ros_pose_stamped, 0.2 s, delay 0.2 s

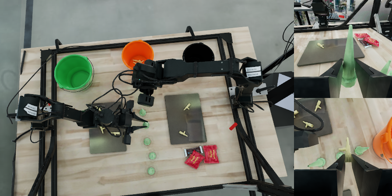R 91 -5 154, 13 45 -88, 96 -27 1, 9. L -64 -1 102, -17 -95 -27, -98 18 0, 17. Camera -194 -6 1035, 25 -2 -97, -11 -99 -1
right_pose: {position: {x: 0.0910, y: -0.0052, z: 0.1538}, orientation: {x: -0.773, y: -0.587, z: -0.194, w: 0.143}}
right_gripper: {position: 0.0088}
left_pose: {position: {x: -0.0644, y: -0.0008, z: 0.1018}, orientation: {x: 0.510, y: -0.610, z: 0.388, w: 0.465}}
left_gripper: {position: 0.0172}

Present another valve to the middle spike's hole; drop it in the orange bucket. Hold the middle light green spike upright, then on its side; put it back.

right_pose: {position: {x: 0.2084, y: -0.0025, z: 0.1573}, orientation: {x: -0.828, y: -0.524, z: -0.169, w: 0.106}}
right_gripper: {position: 0.0000}
left_pose: {position: {x: -0.0645, y: -0.0008, z: 0.1019}, orientation: {x: 0.510, y: -0.610, z: 0.389, w: 0.466}}
left_gripper: {position: 0.0000}
